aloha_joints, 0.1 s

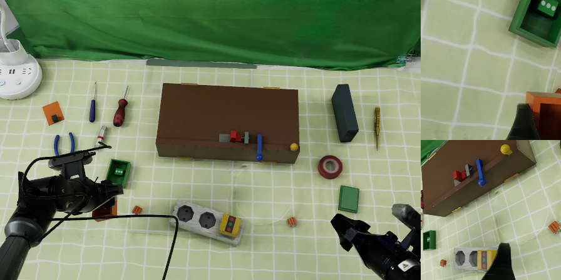R joints -9 44 -36 40 51 2, 224 -224 227, 65 39 -65, -18 -75 -64, 58. L joints -2 81 -46 -17 43 -3, 289 258 93, 28 -21 -94, 21 -94 27, 46. Camera 11 9 1027, 42 3 -91, 7 -100 0
[-0.028, 1.421, -0.800, -0.288, 0.747, -0.052, 0.46, -0.163, 0.768, -0.634, 0.690, 0.889, 0.036, 0.59]

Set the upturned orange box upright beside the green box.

[0.000, 1.453, -0.724, -0.162, 0.589, -0.004, 0.38, -0.184, 0.783, -0.633, 0.604, 0.839, -0.046, 0.60]
